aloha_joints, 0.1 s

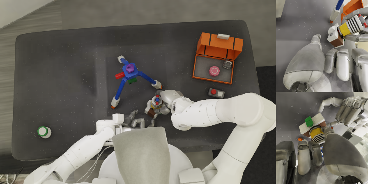R joints 123 -32 -64 122 -35 -36 -28, 368 -89 88, -11 39 -91, -93 29 23, 43, tips -50 -72 197, -50 -126 197, -23 -77 97, -4 -81 91, 15 -88 82. L joints 22 -41 31 106 109 -35 4, 334 -28 44, 77 -56 -30, -60 -80 -4, 72, tips -54 58 200, -53 143 199, -21 75 100, -1 76 94, 18 83 84. Camera 75 26 1538, 24 -2 -97, -10 -100 0
[0.385, -0.713, 0.545, 1.857, 1.903, -0.619, 0.077, 0.73, -0.054, 0.058, 0.200, -0.053, 0.143, 0.199, -0.021, 0.075, 0.100, -0.001, 0.076, 0.094, 0.018, 0.083, 0.084, 2.145, -0.560, -1.124, 2.130, -0.610, -0.620, -0.483, 0.45, -0.050, -0.072, 0.197, -0.050, -0.126, 0.197, -0.023, -0.077, 0.097, -0.004, -0.081, 0.091, 0.015, -0.088, 0.082]

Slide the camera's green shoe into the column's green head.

[0.395, -0.751, 0.540, 1.882, 1.847, -0.626, 0.075, 0.75, -0.054, 0.058, 0.200, -0.052, 0.142, 0.199, -0.021, 0.075, 0.100, -0.001, 0.076, 0.094, 0.018, 0.083, 0.084, 2.149, -0.606, -1.098, 2.114, -0.548, -0.550, -0.457, 0.32, -0.050, -0.072, 0.198, -0.049, -0.126, 0.197, -0.023, -0.077, 0.097, -0.004, -0.081, 0.091, 0.015, -0.088, 0.082]
